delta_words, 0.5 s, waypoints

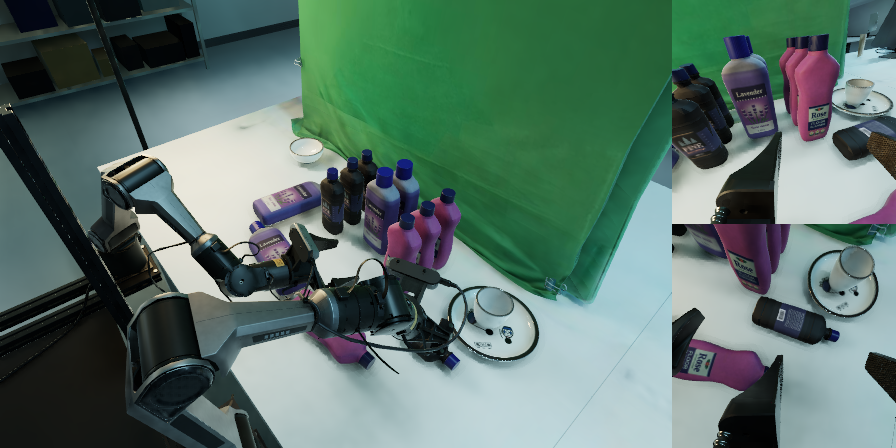R 134 615 393, 33 86 39, 86 -10 -51, 91. L 11 635 564, 87 23 43, 41 12 -90, 95. Camera 771, 0 68 73, 100 0 0

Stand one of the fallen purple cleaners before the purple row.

R right 22 down 34 away 40 tipnear 8 ccw 34 tipleft 2 close 1 L left 82 up 5 away 37 tipaway 1 cw 30 tipleft 21 open 1
